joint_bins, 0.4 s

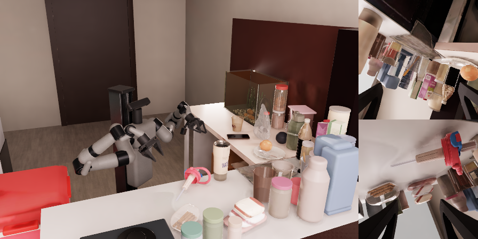R joints 41 84 115 -135 21 -41 -83, 373 -230 160, 74 9 -67, 19 92 33, 49. L joints 42 75 119 -148 13 -36 -71, 367 207 150, 84 -9 -54, -14 92 -37, 89. Torso joints 400. Base. Camera 1276 -1335 878, -54 77 -34, 82 57 0

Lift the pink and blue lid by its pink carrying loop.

119 176 94 159 111 110 153 143 137 163 119 123 71 148 179 253 128 128 128 128
